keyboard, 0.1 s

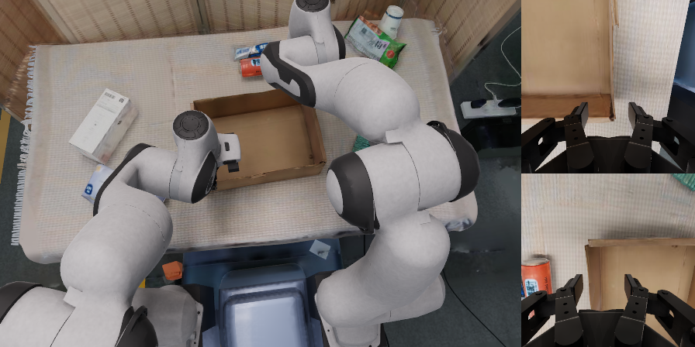R 97 1009 593, -1 100 0, 16 0 -99, 50. L -144 1028 325, -1 100 1, 15 1 -99, 49. Camera 1184, -1 95 30, 100 1 0

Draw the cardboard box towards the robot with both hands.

R> a1 f10 w3 x1 L> f8
